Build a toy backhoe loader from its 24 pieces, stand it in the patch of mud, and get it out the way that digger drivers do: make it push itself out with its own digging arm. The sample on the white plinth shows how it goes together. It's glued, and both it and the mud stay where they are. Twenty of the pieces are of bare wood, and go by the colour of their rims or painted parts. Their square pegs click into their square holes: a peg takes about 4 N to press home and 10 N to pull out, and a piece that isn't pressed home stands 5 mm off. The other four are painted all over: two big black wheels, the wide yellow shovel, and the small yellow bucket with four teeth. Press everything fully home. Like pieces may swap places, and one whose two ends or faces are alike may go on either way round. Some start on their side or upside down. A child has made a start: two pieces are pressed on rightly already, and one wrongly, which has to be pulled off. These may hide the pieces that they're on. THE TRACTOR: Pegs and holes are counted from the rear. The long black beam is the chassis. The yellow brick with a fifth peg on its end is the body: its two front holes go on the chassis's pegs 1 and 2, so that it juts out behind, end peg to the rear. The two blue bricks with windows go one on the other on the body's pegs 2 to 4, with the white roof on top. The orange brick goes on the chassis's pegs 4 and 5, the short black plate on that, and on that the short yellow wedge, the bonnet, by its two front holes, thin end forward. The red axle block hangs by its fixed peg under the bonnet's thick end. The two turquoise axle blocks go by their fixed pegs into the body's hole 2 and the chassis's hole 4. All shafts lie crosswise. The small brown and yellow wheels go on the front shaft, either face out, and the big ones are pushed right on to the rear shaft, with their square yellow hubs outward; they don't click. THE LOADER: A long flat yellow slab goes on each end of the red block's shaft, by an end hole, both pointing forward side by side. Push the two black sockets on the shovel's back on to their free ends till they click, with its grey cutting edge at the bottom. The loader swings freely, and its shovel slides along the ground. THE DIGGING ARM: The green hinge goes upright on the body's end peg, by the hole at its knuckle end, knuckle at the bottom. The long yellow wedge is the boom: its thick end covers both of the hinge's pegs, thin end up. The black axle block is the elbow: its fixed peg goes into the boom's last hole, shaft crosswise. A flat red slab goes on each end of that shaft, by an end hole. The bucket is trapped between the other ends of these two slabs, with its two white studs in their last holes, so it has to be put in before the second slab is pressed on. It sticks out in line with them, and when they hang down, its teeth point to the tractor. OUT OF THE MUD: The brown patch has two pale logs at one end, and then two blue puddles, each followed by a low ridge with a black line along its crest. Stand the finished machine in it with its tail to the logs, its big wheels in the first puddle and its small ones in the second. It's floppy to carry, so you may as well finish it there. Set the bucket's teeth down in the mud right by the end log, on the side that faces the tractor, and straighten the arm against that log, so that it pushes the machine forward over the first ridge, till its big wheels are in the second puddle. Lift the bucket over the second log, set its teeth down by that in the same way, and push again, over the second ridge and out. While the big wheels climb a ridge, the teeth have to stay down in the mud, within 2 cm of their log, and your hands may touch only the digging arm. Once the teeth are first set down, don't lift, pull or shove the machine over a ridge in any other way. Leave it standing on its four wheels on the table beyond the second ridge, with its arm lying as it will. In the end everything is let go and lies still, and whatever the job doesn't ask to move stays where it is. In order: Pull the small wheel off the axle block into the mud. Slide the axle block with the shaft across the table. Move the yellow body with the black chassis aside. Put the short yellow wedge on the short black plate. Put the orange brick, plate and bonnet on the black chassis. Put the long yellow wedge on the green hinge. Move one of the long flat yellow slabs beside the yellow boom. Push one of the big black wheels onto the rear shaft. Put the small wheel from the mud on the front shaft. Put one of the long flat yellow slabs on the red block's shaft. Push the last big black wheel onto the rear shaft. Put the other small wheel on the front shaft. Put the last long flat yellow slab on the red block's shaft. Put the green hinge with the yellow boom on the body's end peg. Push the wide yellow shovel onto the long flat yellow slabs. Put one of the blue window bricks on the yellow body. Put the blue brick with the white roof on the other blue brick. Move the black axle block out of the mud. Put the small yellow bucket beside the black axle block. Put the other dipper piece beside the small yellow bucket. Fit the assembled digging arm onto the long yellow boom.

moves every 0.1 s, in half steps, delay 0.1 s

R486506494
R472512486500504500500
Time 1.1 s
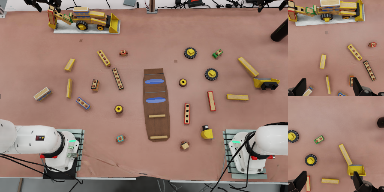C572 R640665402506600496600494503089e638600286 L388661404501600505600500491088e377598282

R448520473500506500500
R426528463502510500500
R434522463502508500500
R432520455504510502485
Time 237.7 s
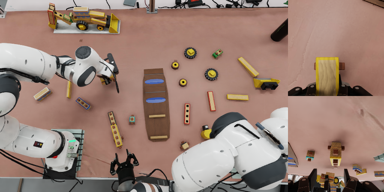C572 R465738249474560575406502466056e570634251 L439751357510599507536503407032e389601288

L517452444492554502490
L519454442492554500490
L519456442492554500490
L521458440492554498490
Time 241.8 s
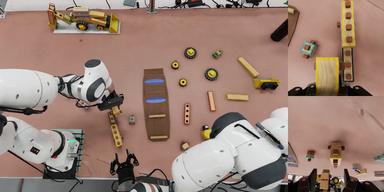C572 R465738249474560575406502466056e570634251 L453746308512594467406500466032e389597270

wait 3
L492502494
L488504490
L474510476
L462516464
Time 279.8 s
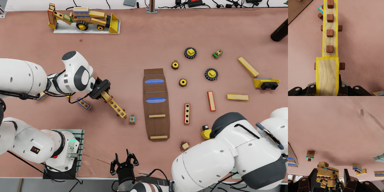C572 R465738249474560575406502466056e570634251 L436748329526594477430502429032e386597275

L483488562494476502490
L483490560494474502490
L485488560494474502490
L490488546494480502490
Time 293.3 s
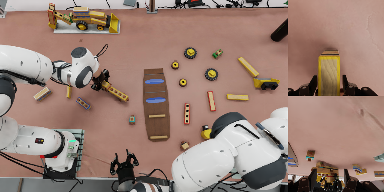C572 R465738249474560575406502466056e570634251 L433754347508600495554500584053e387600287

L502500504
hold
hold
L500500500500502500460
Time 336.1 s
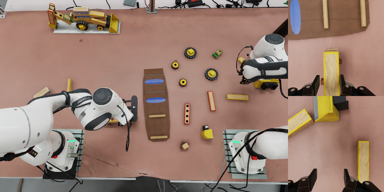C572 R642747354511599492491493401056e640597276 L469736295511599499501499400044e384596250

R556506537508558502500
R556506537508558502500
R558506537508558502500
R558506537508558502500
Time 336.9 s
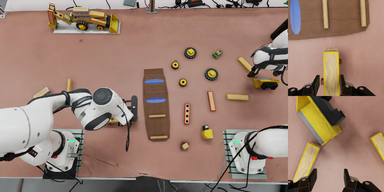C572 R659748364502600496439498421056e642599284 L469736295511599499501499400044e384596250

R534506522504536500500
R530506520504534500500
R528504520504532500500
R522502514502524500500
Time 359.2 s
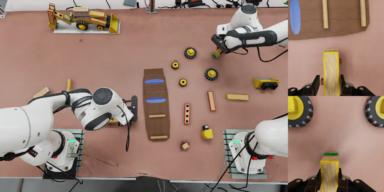C572 R619755407500600501442500581032e646618315 L469736295511599499501499400043e384596250

R500498504
R500498504
R500504502
R500508500498498500490
R500514498
R500520496
R498524496
R498528494496500500490
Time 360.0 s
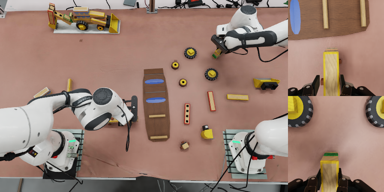C572 R619755407500600501441500581032e646618315 L469736295511599499501499400043e384596250

R498532492
R498534490
R498536488494500502490
R498540488494500502490
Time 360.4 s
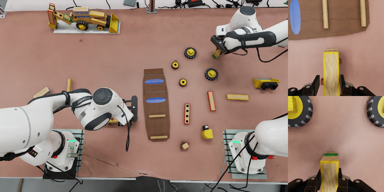C572 R619756407501600501441500581032e646619315 L469736295511599499501499400043e384596250

R498544486494500502490
R498548484492500502490
R498548484492500502490
R498548484492500502490
R498548484492500502490
R498548484492500502490
R498538488494500502490
R498528494
R498518498498500502490
R498508502
R500506504
R500502506500500500490
R500502506
R500502506
R500502506
R500502506
R500502506
R500502506
R500502506
R500502506
R500502506 L492490500500500504500
R500502506 L486480500500500506500
R500502506 L470462502500500514500
R500502506 L456446506504500518500
R500502506 L442452509506500524510
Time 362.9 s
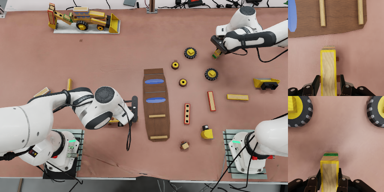C572 R619756407501600501441500581032e646619315 L468736294508600496500496400043e384596250

R500502506 L434462513510500524510
R500502506 L440476515510500520509
R500502506 L450494513510500516500
R500502506 L460504512510500514500
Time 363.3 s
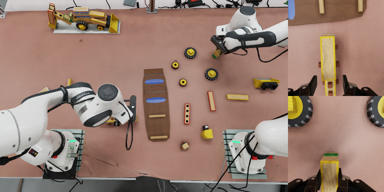C572 R619756407501600501441500581032e646619315 L460731294496600496500496400053e381596245

R500502506 L464510510508500512500
R500502506 L468512508508500510500
R500502506 L470514508506500508500
R500502506 L472516508506500508500
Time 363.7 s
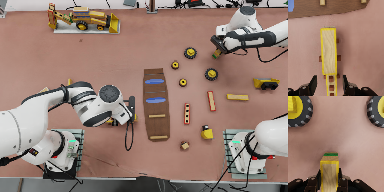C572 R619756407501600501441500581032e646619315 L457732294490600497500497400053e381597245

R500502506 L476516508506500508500
R500502506 L480516506504500508500
R500502506 L482516504504500506500
R500502506 L486514504
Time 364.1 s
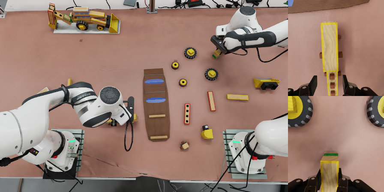C572 R619756407501600501441500581032e646619315 L455734295488599499500499400053e382597245

R500502506 L488512504
R500502506 L490510504
R500502506 L490508504
R500502506 L492508504
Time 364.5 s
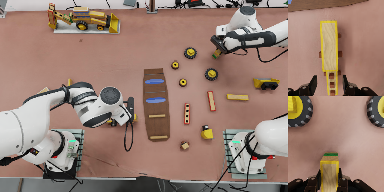C572 R619756407501600501441500581032e646619315 L454734295487599499501499400053e382597245

R500502506 L492506504
R500502506 L496504504
R500502506 L500502504
R500502506 L502500504
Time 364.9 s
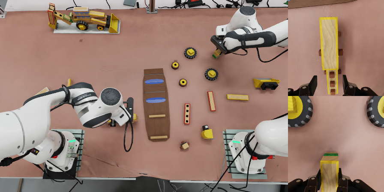C572 R619756407501600501441500581032e646619315 L453735295485599499500499400053e382597245

R500502506
R500502506
R500502506
R500502506
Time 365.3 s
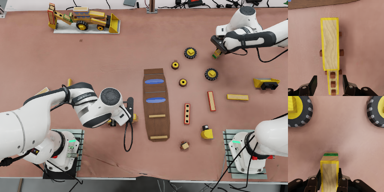C572 R619756407501600501441500581032e646619315 L453735295486599500500500400053e383597245

R500502506
R500502506 L498508500
R500502506 L496518498
R500502506 L494536498
R500502506 L492552496
R500502506 L492564494496498500500
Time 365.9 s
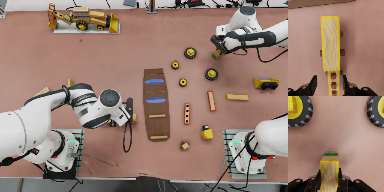C572 R619756407501600501441500581032e646619315 L452737295486599501500501400053e383597245

R500502506 L492570492494496500500
R500502506 L494570492494496500500
R500502506 L496562492494498500500
R500502506 L500552492
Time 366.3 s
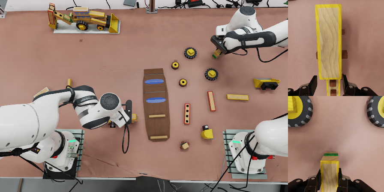C572 R619756407501600501441500581032e646619315 L450746295486599502501502400053e388596253

R500502506 L500542492
R500502506 L500534494
R500502506 L500528496
R500502506 L500524496
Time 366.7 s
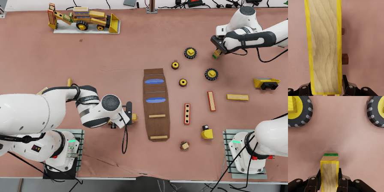C572 R619756407501600501441500581032e646619315 L450752295486599501501501400053e392597261

R500502506 L498522496
R500502506 L498522496
R500502506 L498520496
R500502506 L498518496
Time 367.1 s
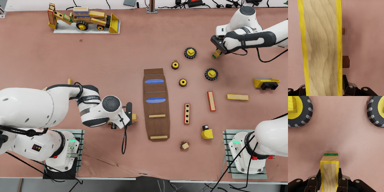C572 R619756407501600501441500581032e646619315 L450755295486599501501501400053e394597266

R500502506 L498512498
R500502506 L498508498
R500502506 L500504500
R500502506
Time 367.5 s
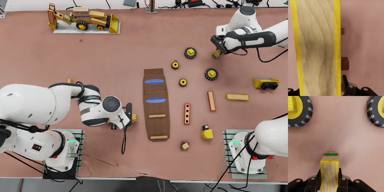C572 R619756407501600501441500581032e646619315 L450757294487599500501500400053e395598269

R500502506
R500502506
R500502506
R500502506
R500502506
R500502506
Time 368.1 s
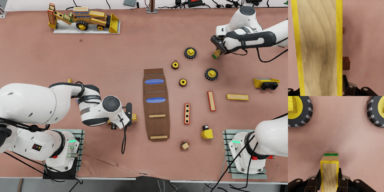C572 R619756407501600501441500581032e646619315 L450757294486599500501500400053e395598269

R500502506
R500502506 L502500502500498500460
R500502506 L502500502500498500460
R500502506 L500500502500500500460
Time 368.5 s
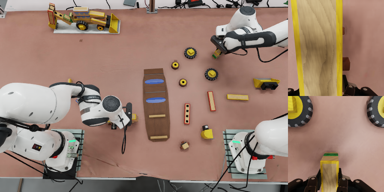C572 R619756407501600501441500581032e646619315 L450757294487599499502500400044e395598269

R500502506 L500500500500500500463
R500502506 L500500500500500500468
R500502506 L500500500500500500468
R500502506 L500500500500500500468
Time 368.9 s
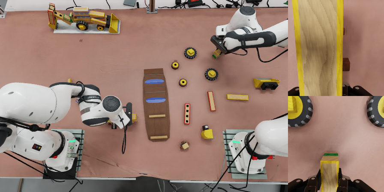C572 R619756407501600501441500581032e646619315 L450757294487599499502500400032e395598269

R500502506
R500502506
R500502506
R500502506
R500502506
R500502506
R500502506
R500502506
R500502506
R500502506
R500502506
R500502506
R500502506 L500484500
R500502506 L500466500
R500502506 L502454506500488500490
R500502506 L500442514502480502490
R500502506 L500444524506468502490
R500502506 L500452530508460502490
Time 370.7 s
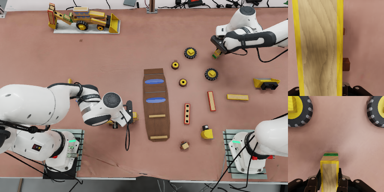C572 R619756407501600501441500581032e646619315 L451755294487599495511496401032e394597268

R500502506 L500462530508452502490
R500502506 L500470528506446502490
R500502506 L500474528504444502490
R500502506 L502478528502444502490
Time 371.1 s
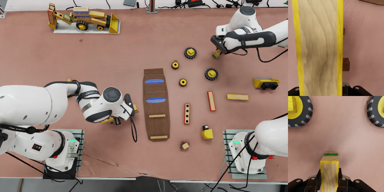C572 R619756407501600501441500581032e646619315 L452752297488599494530498405032e393597266

R500502506 L502480526502444502490
R500502506 L506482524500444500490
R500502506 L508484520498442500490
R500502506 L510486518496442500490
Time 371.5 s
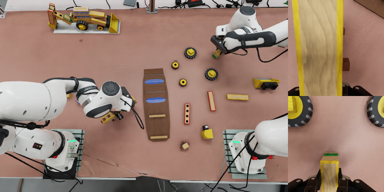C572 R619756407501600501441500581032e646619315 L452751302489599493556501417032e393597267

R500502506 L510488518496442500490
R500502506 L512490516496442500490
R500502506 L512490516494444500490
R500502506 L514490516494444500490
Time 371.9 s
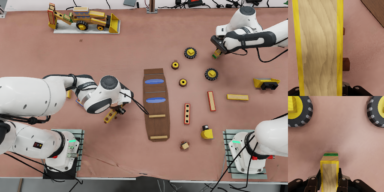C572 R619756407501600501441500581032e646619315 L453750307491599491577501436032e393597269

R500502506 L514490518494444498490
R500502506 L514490518496442498490
R500502506 L512490518496442498490
R500502506 L514490518496442498490
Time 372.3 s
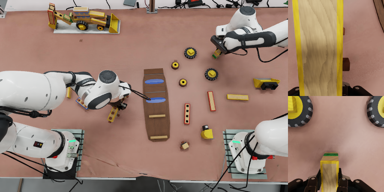C572 R619756407501600501441500581032e646619315 L454750311495599488593501464032e393598272

R500502506 L514488520496444498490
R500502506 L516488522498444498490
R500502506 L516490524498442496490
R500502506 L516490524498442496490
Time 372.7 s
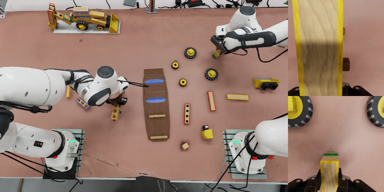C572 R619756407501600501441500581032e646619315 L454750314497599487600502492032e393598274

R500502506 L516490524498442496490
R500502506 L516490524498444496490
R500502506 L516490524500444496490
R500502506 L516490524500444496490
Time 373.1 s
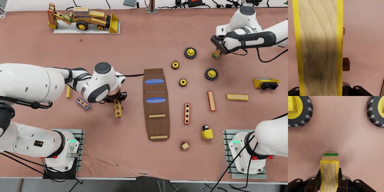C572 R619756407501600501441500581032e646619315 L454750319501599487598502521032e392598276

R500502506 L516488524500442496490
R500502506 L514488526498442496490
R500502506 L514488526498442496490
R500502506 L514488528500444494490
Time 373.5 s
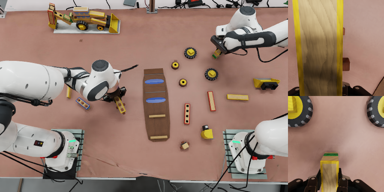C572 R619756407501600501441500581032e646619315 L455750323505599488588502548032e392598277

R500502506 L514488528500444494490
R500502506 L514488528500444496490
R500502506 L512492526500446496490
R500502506 L512494524500448496490
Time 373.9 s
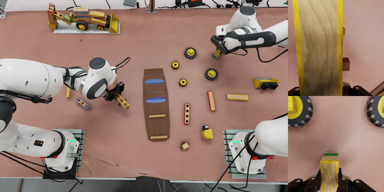C572 R619756407501600501441500581032e646619315 L455749327508599490571501571032e392599279

R500502506 L512506518500460496490
R500502506 L512516512500472496490
R500502506 L510520508500480496490
R500502506 L510518506500488498490
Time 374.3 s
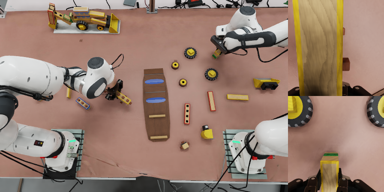C572 R619756407501600501441500581032e646619315 L455751330511599492555501584032e392599282

R500502506 L508514504500494498490
R500502506 L510510502
R500502506 L512508502
R500502506 L512504502
